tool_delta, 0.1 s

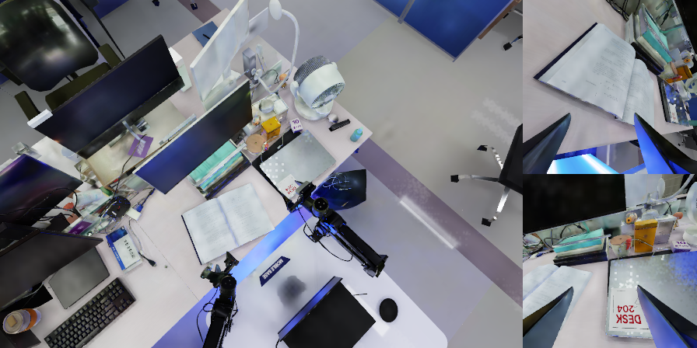R 132 1244 318, -69 24 68, 72 16 67, 87. L -169 1302 7, -23 58 78, 54 -60 60, 87. Camera 1373, 0 95 30, 100 0 0

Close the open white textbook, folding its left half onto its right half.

L479515512496490484500
